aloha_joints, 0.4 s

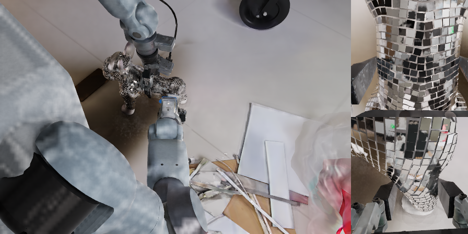R joints -40 83 -37 56 32 -10 8, 489 138 39, 57 50 -65, 67 -75 0, 47. L joints -26 -69 128 -72 -96 19 13, 472 224 97, 3 -6 -100, -85 -52 0, 92. Camera -18 -425 1108, 38 41 -83, 74 -67 0
[-0.453, -1.202, 2.241, -1.261, -1.677, 0.325, 0.221, 0.91, -0.703, 1.444, -0.641, 0.973, 0.550, -0.182, 0.141, 0.47]

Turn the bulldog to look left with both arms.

[-0.471, -1.241, 2.322, -1.247, -1.472, 0.204, 0.327, 0.51, -0.774, 1.442, -0.662, 1.058, 0.597, -0.174, 0.313, 0.12]
